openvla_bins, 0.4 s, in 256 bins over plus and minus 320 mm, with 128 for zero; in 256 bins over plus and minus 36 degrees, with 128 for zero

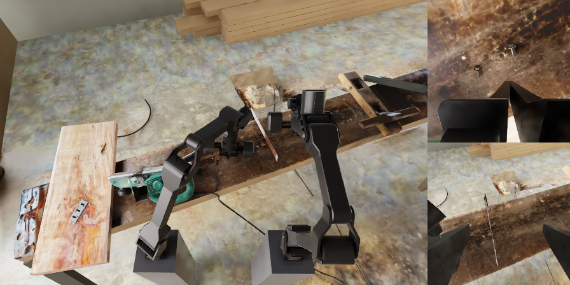R 256 -80 848, 1 -27 96, 100 -1 -1, 86. L 57 62 1032, 0 59 81, 99 8 -6, 0. Camera 947, -3 -55 -83

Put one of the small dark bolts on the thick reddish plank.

128 128 128 128 128 128 255 129 125 131 131 122 113 110
